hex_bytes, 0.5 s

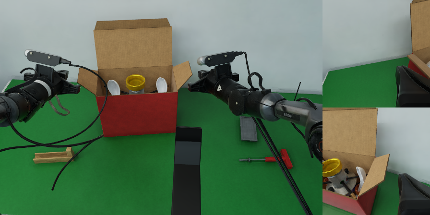R 120 538 677, -33 34 88, 94 1 34, 0. L -273 524 662, 15 35 93, 97 15 -21, 1. Camera 752, 0 70 71, 100 0 0

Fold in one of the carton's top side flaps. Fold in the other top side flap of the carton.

7FC805803800800800FFF73481E7E1772823710FFF
